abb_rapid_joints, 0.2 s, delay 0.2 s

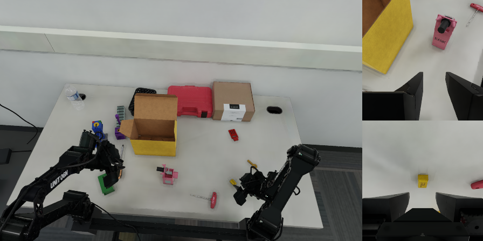R joints -25 140 20 45 -42 -67, 232 -318 47, 47 52 -71, -74 68 1, 43. L joints -4 63 23 -28 33 53, 199 229 237, 29 -57 -77, -89 -45 0, 24. Camera -138 -41 1136, 55 3 -84, 9 -100 2
T_ROB_R: MoveAbsJ [-25.4,140.0,19.9,45.4,-42.4,-66.7], vmax, fine, tool0;
T_ROB_R: g_MoveTo 43.2;
T_ROB_L: MoveAbsJ [-3.6,62.7,22.8,-28.4,32.8,53.3], vmax, fine, tool0;
T_ROB_L: g_MoveTo 24.1;

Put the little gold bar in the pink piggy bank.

T_ROB_R: MoveAbsJ [-27.6,143.9,19.8,49.5,-43.1,-67.4], vmax, fine, tool0;
T_ROB_R: g_MoveTo 42.1;
T_ROB_L: g_MoveTo 24.7;
